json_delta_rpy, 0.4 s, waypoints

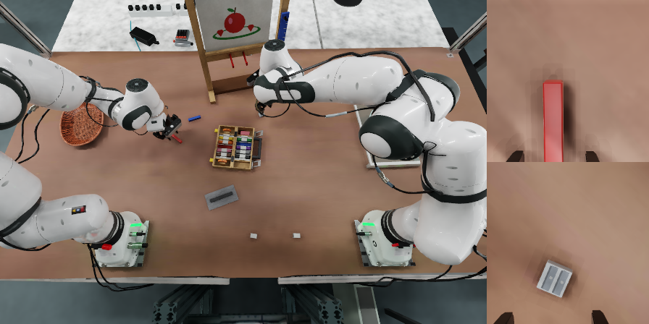R 549 -79 68, 0 0 -100, 71 -70 -1, 55. L 443 381 15, 0 0 -100, -78 63 0, 45. Camera -58 18 928, 36 1 -93, 0 -100 -1

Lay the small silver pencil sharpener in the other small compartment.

{"right": {"position": {"x": 10.1, "y": 12.0, "z": -20.0}, "rotation": {"roll": 0.1, "pitch": 0.2, "yaw": -20.4}, "grip": 0.63}, "left": {"position": {"x": -0.3, "y": 0.4, "z": 0.1}, "rotation": {"roll": -0.1, "pitch": -0.2, "yaw": -0.3}, "grip": 0.49}}
